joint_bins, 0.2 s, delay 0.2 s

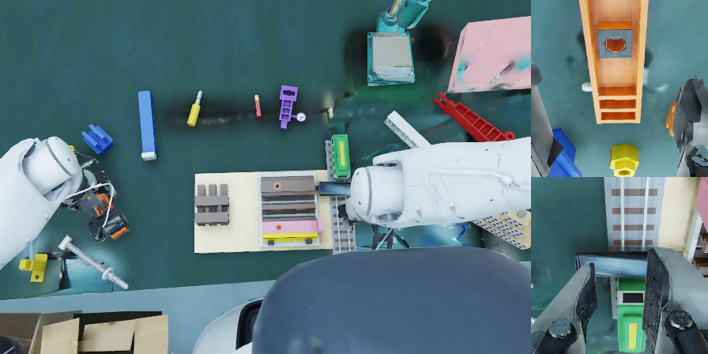R joints 35 -74 -62 -112 -92 -35 -6, 321 -147 124, 0 -1 -100, 4 100 -1, 26. L joints 21 -33 0 -73 159 -39 49, 417 410 60, 1 -1 -100, -50 87 -1, 67. Camera 170 52 1050, 26 -2 -97, -7 -100 0

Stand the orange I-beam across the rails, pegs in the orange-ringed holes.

128 128 128 128 128 128 128 55 126 123 138 135 119 133 121 141
